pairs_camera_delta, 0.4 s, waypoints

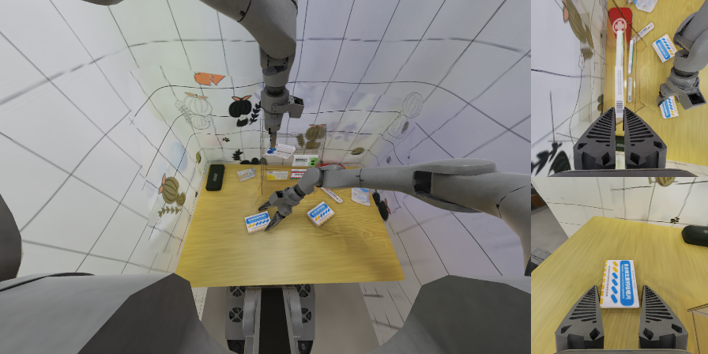R -8 209 743, -61 62 49, -31 -76 57, 100. L 30 -149 652, 0 46 89, 3 89 -46, 18. Base. Head 0 53. Camera 745, 0 -60 -80

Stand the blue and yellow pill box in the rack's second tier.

R: position x=+0 y=+3 z=+3 rotation rx=-0.1 ry=+0.0 rz=+0.0 grip=-5 | L: position x=+0 y=+12 z=+18 grip=-4 | base forward=+0 left=+0 turn_left=+0.0 | head pan=+0.0 tilt=-0.2
